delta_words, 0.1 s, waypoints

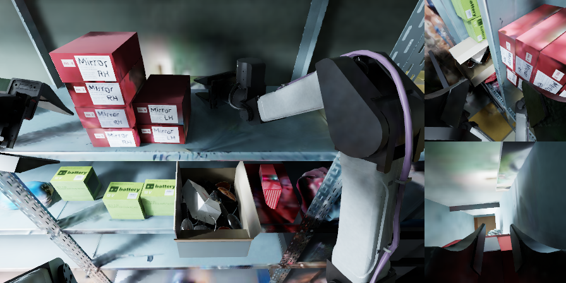R -34 275 605, -57 11 81, 5 99 -10, 39. L -278 232 297, 4 78 62, 14 -62 77, 86. Camera 338, 1 63 78, 100 -1 0

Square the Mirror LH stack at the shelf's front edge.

R left 31 down 13 near 1 tipaway 1 ccw 11 tipright 1 L right 0 tipaway 0 open 1
